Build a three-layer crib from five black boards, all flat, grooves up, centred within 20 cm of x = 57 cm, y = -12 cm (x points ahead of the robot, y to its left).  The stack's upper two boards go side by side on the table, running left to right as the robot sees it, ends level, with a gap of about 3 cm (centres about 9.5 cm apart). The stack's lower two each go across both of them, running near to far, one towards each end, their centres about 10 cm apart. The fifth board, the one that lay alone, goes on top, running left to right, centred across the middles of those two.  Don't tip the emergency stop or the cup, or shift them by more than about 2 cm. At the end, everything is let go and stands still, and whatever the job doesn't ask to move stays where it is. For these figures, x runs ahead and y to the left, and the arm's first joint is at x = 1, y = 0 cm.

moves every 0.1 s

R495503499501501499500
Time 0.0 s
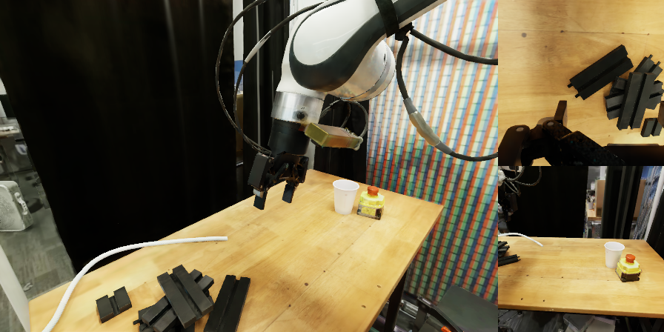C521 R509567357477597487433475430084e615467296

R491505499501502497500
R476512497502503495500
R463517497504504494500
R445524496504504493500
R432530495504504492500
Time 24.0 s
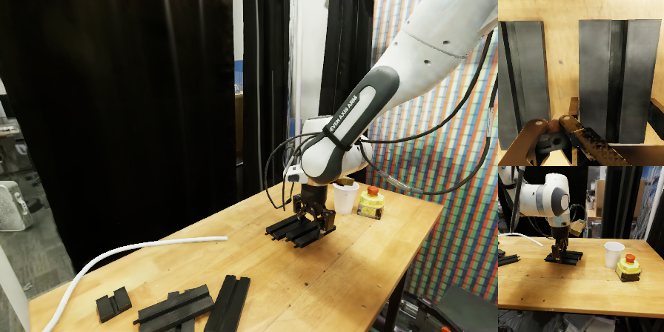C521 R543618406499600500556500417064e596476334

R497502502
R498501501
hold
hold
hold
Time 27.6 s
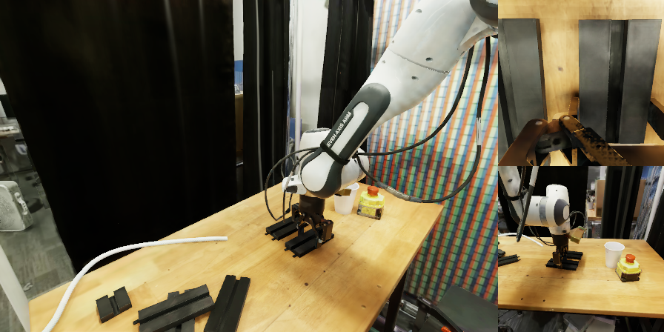C521 R542626406500600500557500418064e593479340

R500502500500500500520
R500502500500500500520
R499501499500500500514
R498491499500500500505
R498482500
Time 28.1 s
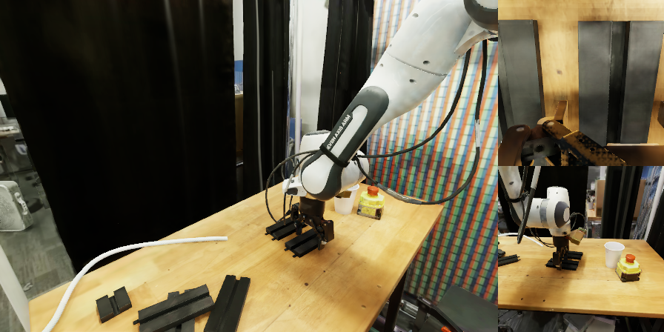C521 R542627407500600500557500418084e593480340

R495463497
R492445492
R475434475
R459430460498502499500
R443440446498503499500
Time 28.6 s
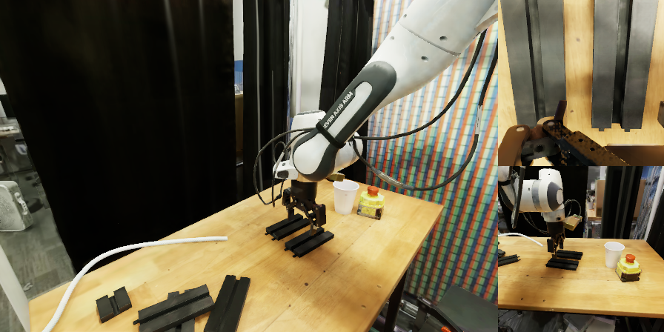C521 R533612404500600503557502418084e594475332

R436452439497503499500
R433465437497504499500
R434474440496504499500
R434480442496504499500
R433484445496504499500
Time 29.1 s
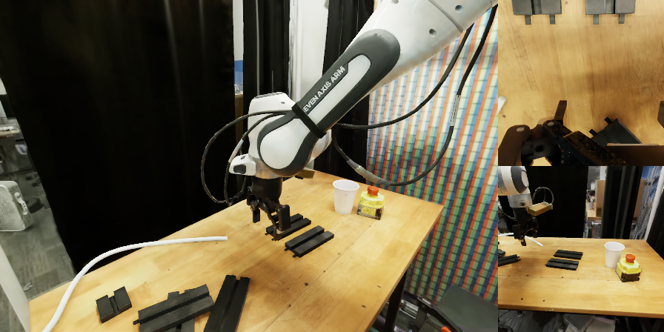C521 R506600383499600503555503416084e590473323

R432489446496504499500
R430493447497504498500
R430497449497504497500
R429499450497504497500
R431502453498504497500
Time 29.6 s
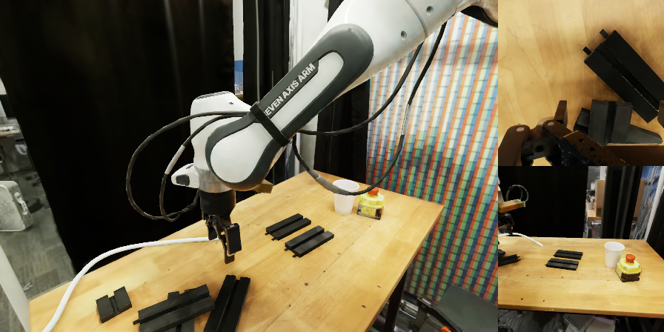C521 R481598364498600502552503414084e581477323

R433503456498503497500
R443504463498503497500
R451504469498503497500
R466504480498503497500
R478503487498502497500
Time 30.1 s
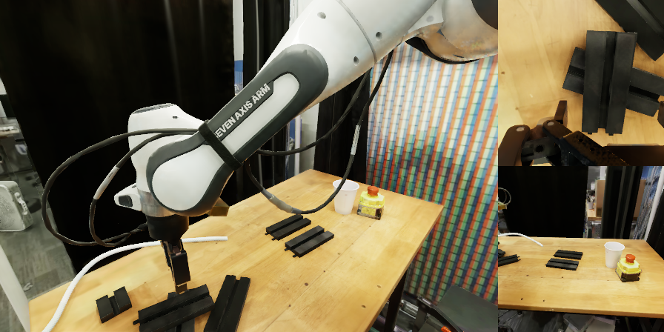C521 R458602348497600501549502413084e567486325

R490500495499502496500
R497497499499501496500
R501494500499501497500
R503492499
R504492498
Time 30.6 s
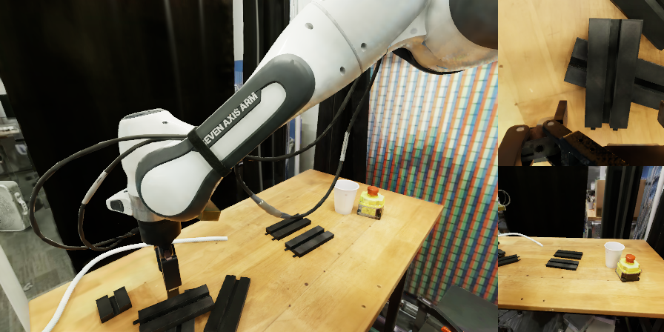C521 R455603348498600500548501412084e564489326

R505492498500500497500
R504493498
R503494497
R502496497
R502497498
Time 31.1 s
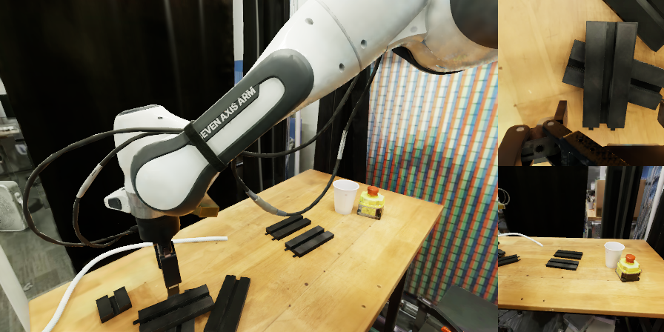C521 R456602347500600500548500412084e564488326

R502498499
R502499500
R502499500
R502500500
R502500500
R502500500
R502501500
R502501500
R502501500
hold
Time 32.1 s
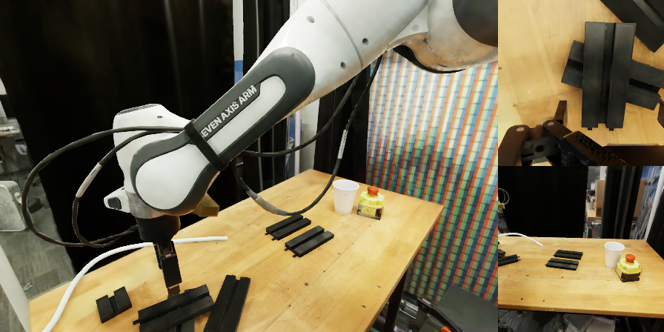C521 R456602347501600500548500412084e564488326

hold
hold
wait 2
R500510500500501500500
R500520499500502501500
R499535498500503501500
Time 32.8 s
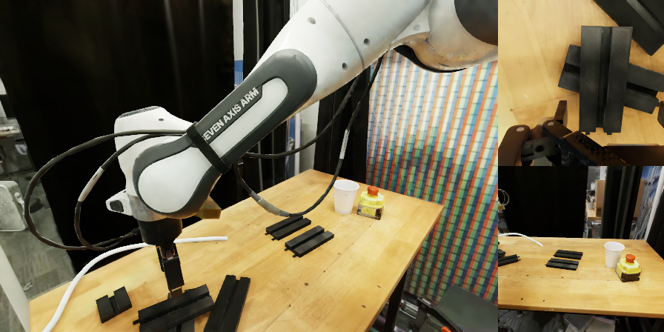C521 R458603346502600501547500412084e564488326

R496547498500503502500
R493550499499502502500
R491547499
R490537500
R489528501
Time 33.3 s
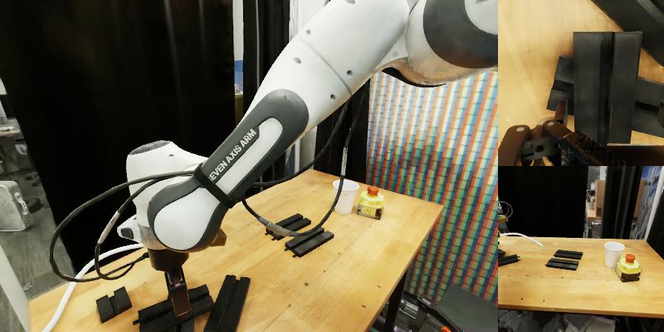C521 R459618346502600499545498411084e561493329

R489520501
R489515501
R489511501
R489509501
R489507501
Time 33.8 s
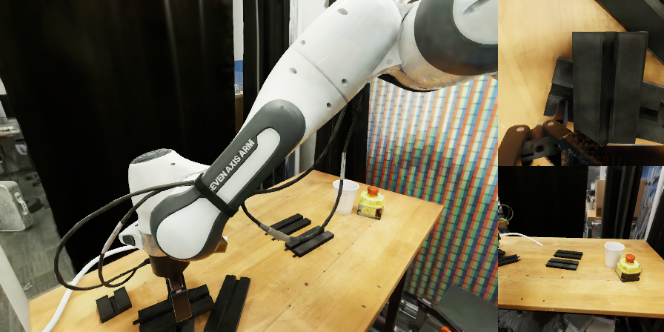C521 R459621346502600499545498411084e559494329

R489507501
R491506501
R492505501
R494503502
R497501502
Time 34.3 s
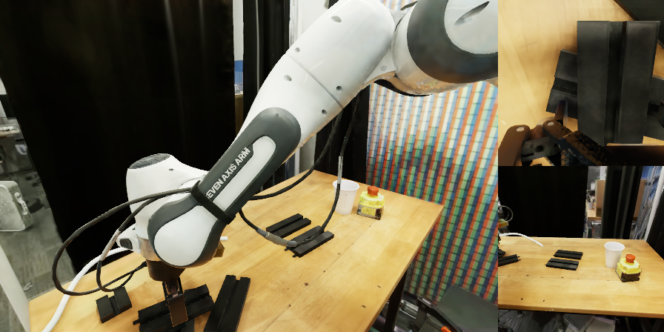C521 R456623346500600500545500411084e558496329

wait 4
R501499499
R501499499
R501499499
hold
hold
hold
R501499499500500499460
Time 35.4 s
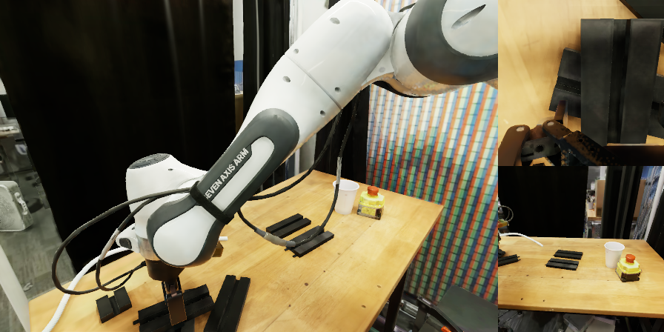C521 R456623346500600500545500411084e557496329

R501499499500500499460
R502499499500500499460
R502499500500500499460
R502499500500501499460
R502499500500501499460
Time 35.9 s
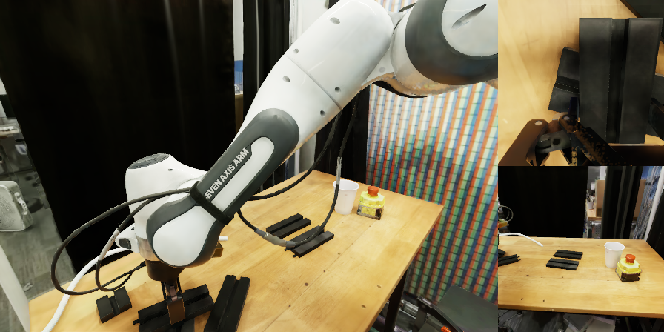C521 R456623346500600500545500411064e557496329

R502499500500500499460
R502499500
hold
hold
hold
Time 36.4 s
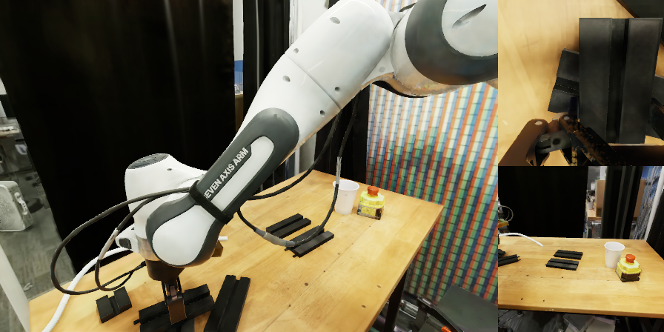C521 R456623346501600500545500411064e557496329

R500492500
R500485500
R505466504500502501490
R510450508500503501490
R530445523500509501490
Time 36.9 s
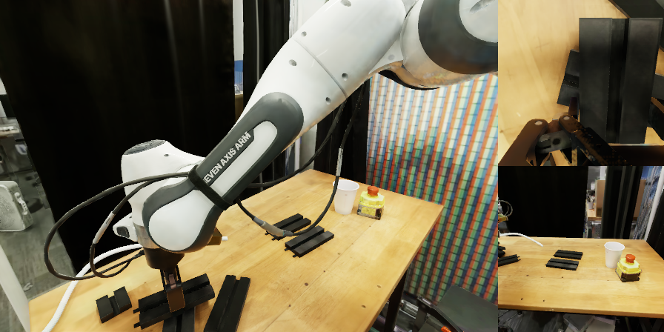C521 R457614348501600502544501410064e561492328

R548446534498514501490
R566459545497520501490
R577470550497523501490
R581480551498526501490
R581486549498528501490
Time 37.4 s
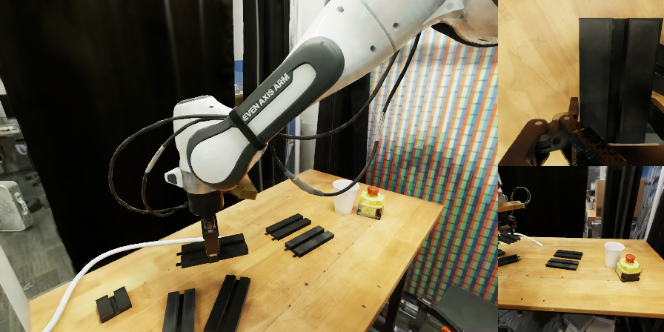C521 R479600369503600502520501402064e576481326

R578490547498530502490
R575493547499531503490
R573497548500533504490
R571500549500533505490
R569504549500534505490
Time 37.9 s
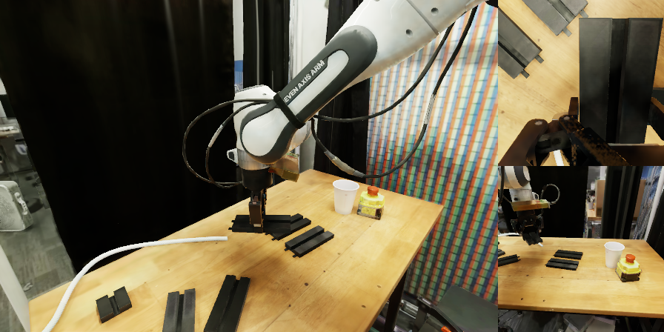C521 R505598388505600500484501401064e586475325

R568506551501534505490
R566511551501533505490
R565514551501533505490
R560521549501531505490
R556526548501530505490
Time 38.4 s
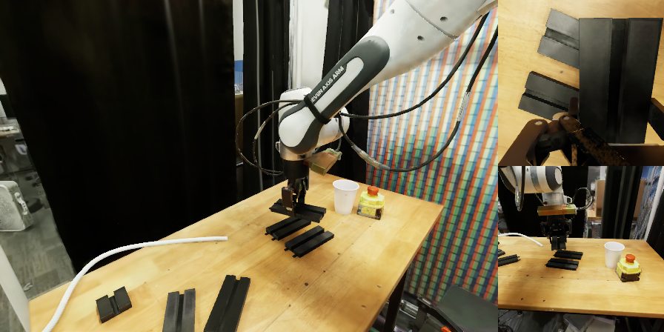C521 R535601411505600499442502418064e593475329

R542533539501528505490
R531539532501527505490
R515536520502523504490
R504531513502521504490
R497520507502514504490
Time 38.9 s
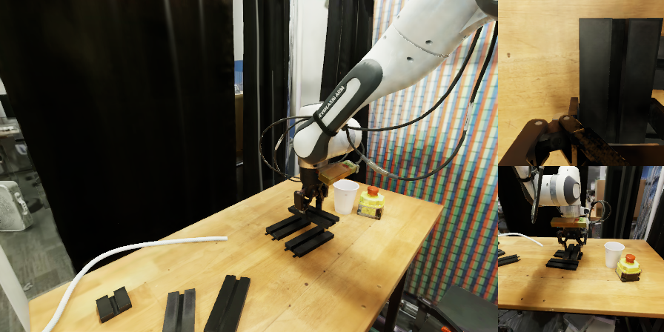C521 R547612420504600498421502438064e592478336

R495512505502509504490
R495506505502505504490
R495504505502504504490
R495504505501503504490
R495504504501502504490
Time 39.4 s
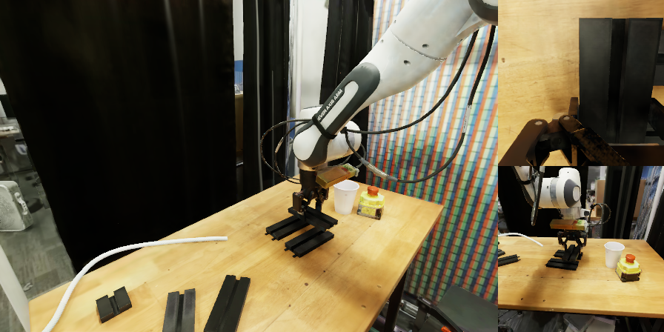C521 R546613421502600499418501443064e592478337

R497504504501501503490
R499504503
R501503501
R501502500
hold
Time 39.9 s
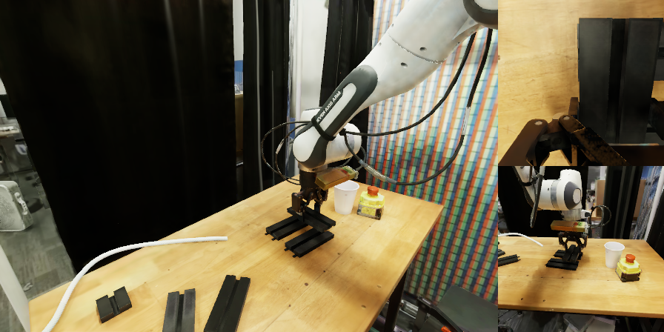C521 R545614422500600500417500444064e591479338

hold
hold
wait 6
R500505499
R500512500
R500518500
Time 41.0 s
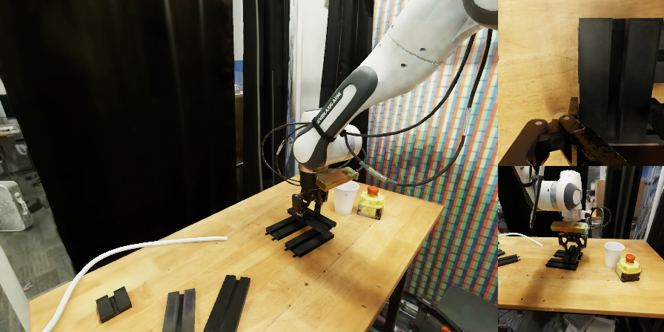C521 R546615421500600500418500443064e591479338

R499522501
R499522502
R498520502
R498515502
R498511502
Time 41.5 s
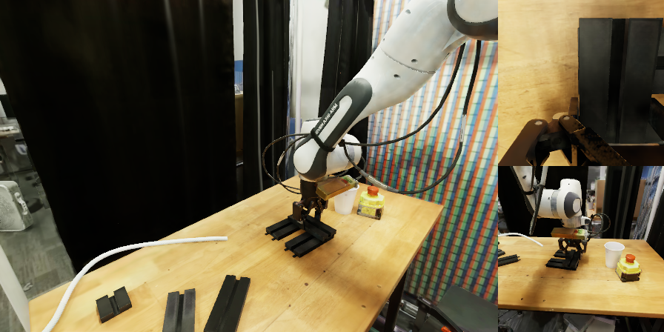C521 R546622421500600500418500443064e589481341

R498507502
R497504503
R497503503
R497503502
R498503502
R498503502
R498503502
R498503502
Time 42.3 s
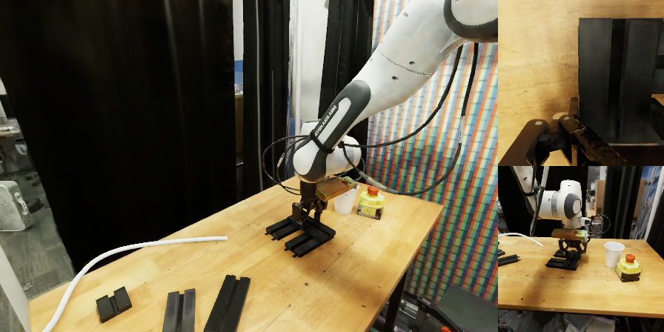C521 R546622421500600500418500443064e589482341

R498502501
R499502500
R500502499
R500502499
R500502499
R500502499
R500502499
R500502499
R500502499
R500502499
R500502499499500499520
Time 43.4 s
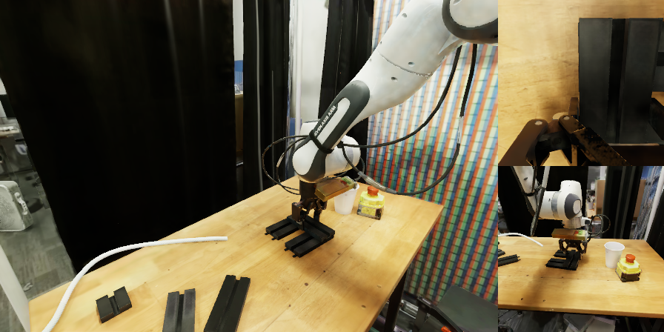C521 R545622422500600500418500443064e589482342

R500502499499500499520
R500502498499500499520
R500500499500500499514
R500489500500501500505
R500479501
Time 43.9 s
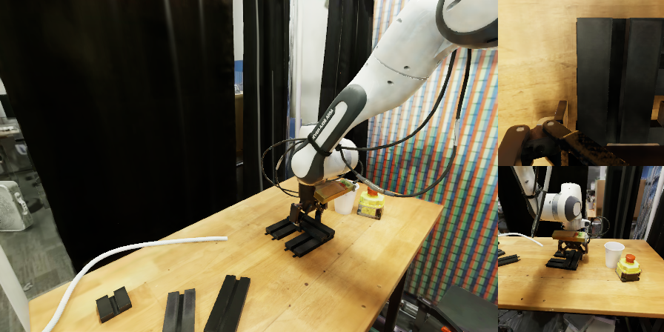C521 R545624422500600499418500443084e588483342

R497461495
R494445489
R477438471500503500500
R462437455500505499500
R450448441500507499500
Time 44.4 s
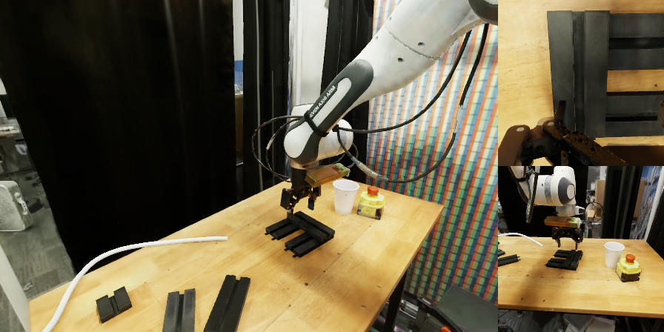C521 R535609417499600499417499444084e590478335

R446459433500508499500
R448471431501509498500
R451478433501510497500
R452483435501511497500
R453486438502511497500
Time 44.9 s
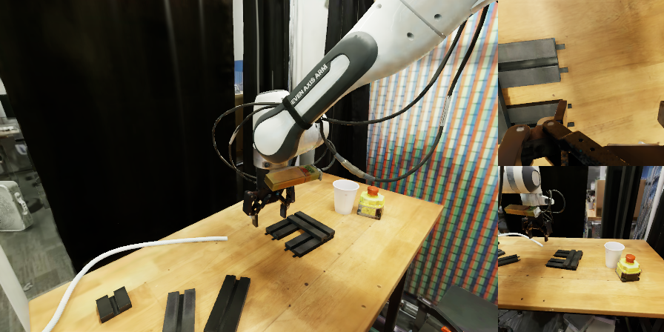C521 R508600391498600498412497453084e587475325

R452488441502511497500
R450489443502511497500
R448491446502511497500
R446495448502511496500
R444500449502511496500
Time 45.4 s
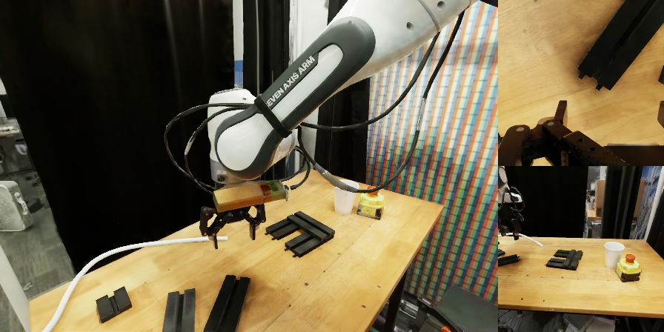C521 R486598366498600497407497464084e581476320

R442504450503511496500
R443508454503511497500
R444510457503510497500
R453512466503510497500
R461513474503509497500
